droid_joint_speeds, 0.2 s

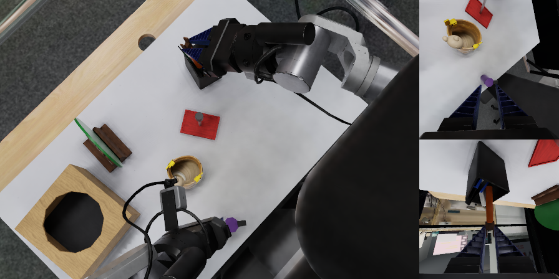R joints -2 -21 16 -101 -20 35 87, 439 -161 145, 69 25 -68, -34 94 0, 20. L joints -64 59 -110 -125 27 30 8, 152 74 128, 0 -47 -88, -48 -77 42, 35. Camera 176 60 995, 11 -12 -99, -74 -68 0

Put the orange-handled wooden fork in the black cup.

[0.01, 0.00, 0.01, 0.04, -0.01, -0.05, -0.01, 1.00, 0.00, 0.00, 0.00, 0.00, 0.00, 0.00, 0.00, 0.65]
